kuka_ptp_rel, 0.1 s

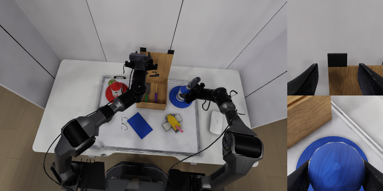R joints -4 112 -74 51 43 -91, 454 -232 90, 41 51 -76, 78 -62 1, 60. L joints -41 120 -103 -91 -41 83, 532 17 284, 98 -1 -18, -1 -100 -1, 51. Camera 63 -20 876, 40 2 -92, 9 -100 1

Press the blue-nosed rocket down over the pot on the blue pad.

R: GRIP(49.0)
L: PTP_REL {A1 -0.02, A2 -0.08, A3 0.13, A4 0.06, A5 -0.02, A6 -0.10}
L: GRIP(50.1)
